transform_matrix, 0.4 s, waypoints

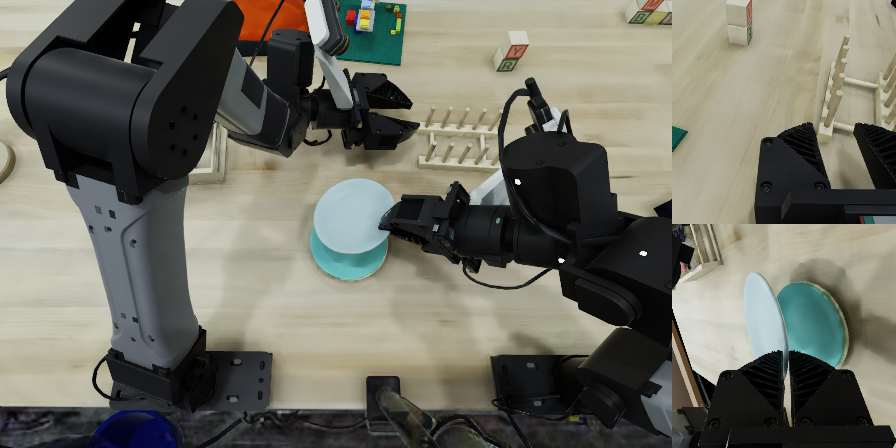R 194 -8 86, 33 70 -63, -18 -61 -77, 4. L 395 -50 57, 16 -96 -24, -98 -19 7, 38. Camera 22 57 530, 36 1 -93, 1 -100 -1
right matrix: 0.926 -0.184 0.328 0.194 -0.370 -0.606 0.704 -0.008 0.070 -0.773 -0.630 0.086; gripper: 0.004
left matrix: 0.110 -0.980 0.165 0.395 -0.223 -0.186 -0.957 -0.050 0.969 0.069 -0.239 0.057; gripper: 0.038

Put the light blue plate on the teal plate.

right matrix: 0.944 -0.187 0.273 0.179 -0.329 -0.607 0.723 -0.006 0.031 -0.772 -0.635 0.072; gripper: 0.000
left matrix: 0.063 -0.985 0.164 0.392 -0.211 -0.173 -0.962 -0.049 0.975 0.026 -0.218 0.078
